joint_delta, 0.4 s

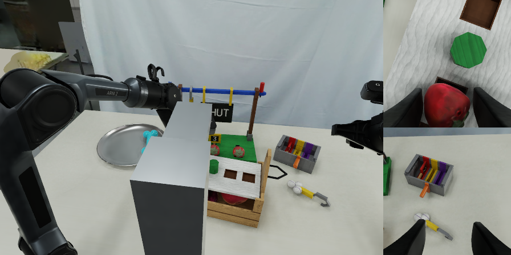R joints -30 57 -46 1 36 0, 289 -294 266, 74 -4 -67, -6 -100 -1, 41. L joints -32 98 -67 -19 51 55, 301 63 123, 11 -32 -94, -95 -31 0, 47. Camera -176 -22 566, 81 17 -56, 20 -98 0

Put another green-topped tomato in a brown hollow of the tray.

R500500500500500500501 L519461455512581482499
